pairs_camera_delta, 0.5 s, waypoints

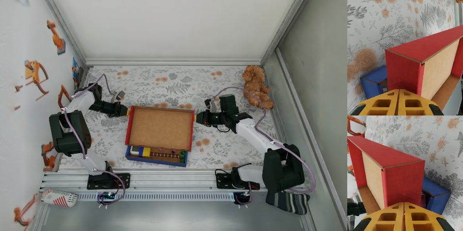R 108 20 912, -79 5 62, 61 24 76, 0. L -227 -9 947, 79 24 56, 60 -15 -78, 0. Camera 946, 0 -50 -87

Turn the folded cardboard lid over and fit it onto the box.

R: position x=-1 y=-31 z=-70 rotation rx=+13.0 ry=+1.8 rz=-0.5 | L: position x=+7 y=-37 z=-81 rotation rx=+14.3 ry=+4.4 rz=-0.7
